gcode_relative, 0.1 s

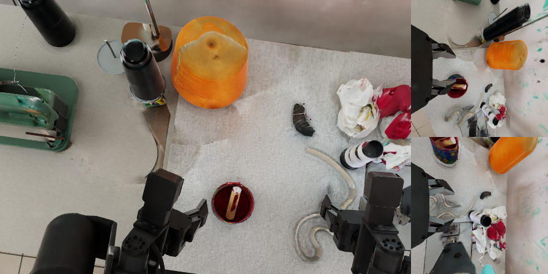R 290 -213 115, 51 5 -86, 7 -100 -2, 57. L 255 81 144, 54 -26 -80, -26 -96 14, 57. Camera 211 39 970, 20 3 -98, 13 -99 0

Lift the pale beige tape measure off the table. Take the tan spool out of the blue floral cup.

T1 G91 G1 X0.5 Y0.0 Z-2.1 A0.0 B1.0 C0.1 S51.3
T2 G91 G1 X-0.9 Y-5.7 Z-1.6 A-0.2 B0.5 C-0.3 S48.9
